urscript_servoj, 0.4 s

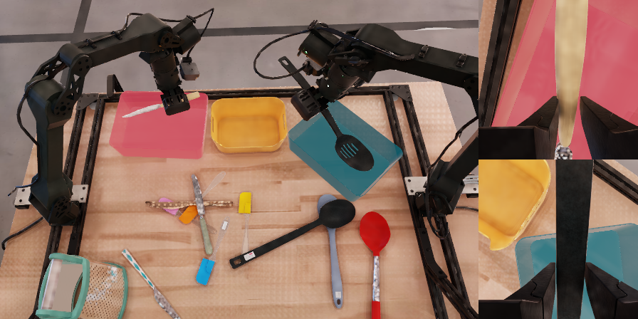R joints -35 96 82 -63 5 19, 218 -182 176, 22 15 -96, 57 -82 0, 19. L joints 47 121 100 -71 -1 28, 294 193 97, -2 2 -100, -94 -33 1, 15. Camera -291 3 902, 45 1 -90, -2 -100 -2
servoj([-0.6115, 1.6682, 1.4313, -1.0946, 0.0957, 0.3315]) # right
rq_move(193) # right
servoj([0.8278, 2.1158, 1.7468, -1.2391, -0.0163, 0.4845]) # left
rq_move(208) # left

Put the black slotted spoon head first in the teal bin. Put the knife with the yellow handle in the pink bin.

servoj([-0.6130, 1.6713, 1.2672, -0.9289, 0.0944, 0.3356]) # right
rq_move(214) # right
servoj([0.8288, 2.1139, 1.6154, -1.1039, -0.0178, 0.4860]) # left
rq_move(230) # left
